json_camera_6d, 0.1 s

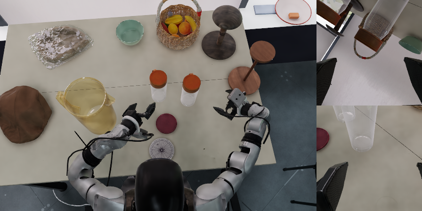R 254 -22 1030, -64 -34 69, 63 -75 21, 83. L -52 -2 942, 45 -64 62, -80 2 60, 83. Camera 1077, -1 -36 -93
{"right": {"position": [0.254, -0.022, 1.030], "rotation": [-0.445, -0.567, -0.694, 0.629, -0.749, 0.209], "gripper": 0.083}, "left": {"position": [-0.052, -0.002, 0.942], "rotation": [0.397, 0.769, 0.501, -0.800, 0.022, 0.600], "gripper": 0.083}}

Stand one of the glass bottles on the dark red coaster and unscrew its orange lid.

{"right": {"position": [0.254, -0.022, 1.030], "rotation": [-0.444, -0.567, -0.694, 0.629, -0.749, 0.209], "gripper": 0.083}, "left": {"position": [-0.038, -0.035, 0.949], "rotation": [0.104, 0.787, 0.609, -0.888, -0.202, 0.413], "gripper": 0.083}}
